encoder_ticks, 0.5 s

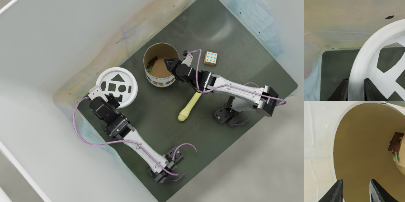R joints 28 77 58 -19 18 94, 373 -86 241, 81 9 -57, -54 -23 -81, 27. L joints 5 93 103 -59 4 5, 423 258 333, 67 -1 -74, -2 -100 0, 16. Camera 182 172 1480, 8 -7 -99, -64 -77 0
2372,2921,2709,1836,2254,3114,27,2109,3103,3220,1380,2099,2102,16

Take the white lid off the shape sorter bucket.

2291,2880,2860,1552,2206,3007,44,2109,3103,3220,1380,2099,2102,0
